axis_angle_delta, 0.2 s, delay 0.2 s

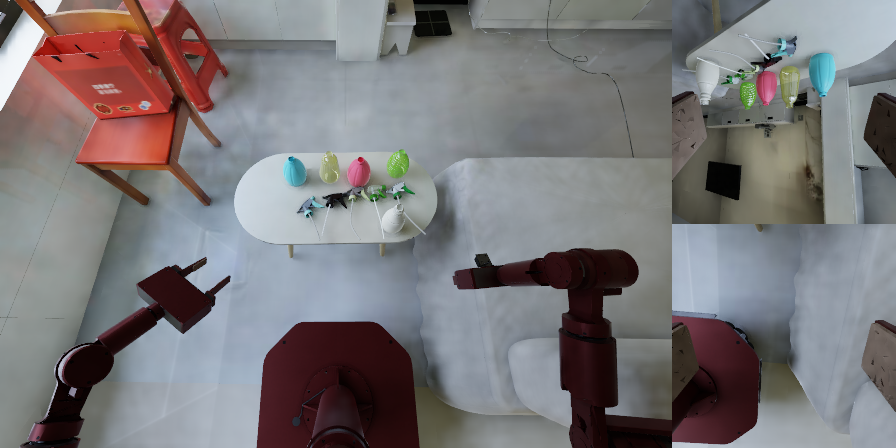R 380 -345 273, 11 1 -99, 9 -100 0, 74. L 396 312 291, 67 -47 -58, 57 82 -1, 74. Base. Head 0 70. Camera 271 1 977, 35 0 -94, 0 -100 0

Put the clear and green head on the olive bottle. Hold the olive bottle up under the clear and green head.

left position: 0.0 0.0 0.0
base: 1.9 -0.1 0.1
